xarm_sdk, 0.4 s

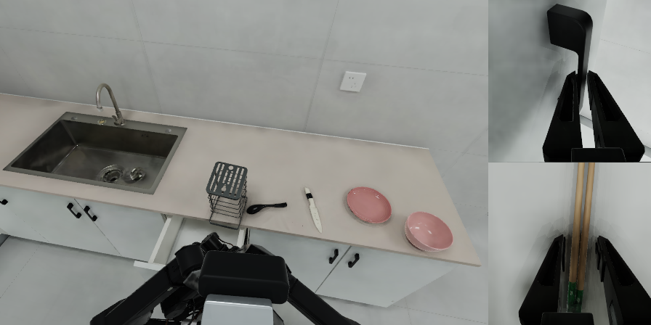R 319 157 -178, 31 48 -82, 94 -27 20, 24. L 169 205 -131, 48 14 -86, -88 9 -47, 8. Camera -94 -4 876, 68 3 -74, 7 -100 2
right.set_servo_cartesian([318.8, 157.2, -178.2, 166.4, -32.1, 81.6])
right.set_gripper_position(217)
left.set_servo_cartesian([168.8, 205.4, -131.2, -151.3, 9.6, -90.3])
left.set_gripper_position(73)

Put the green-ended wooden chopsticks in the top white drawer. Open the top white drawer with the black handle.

right.set_servo_cartesian([317.5, 157.2, -169.5, 166.7, -32.3, 81.5])
right.set_gripper_position(221)
left.set_servo_cartesian([168.9, 205.3, -131.2, -151.2, 9.6, -90.3])
left.set_gripper_position(0)
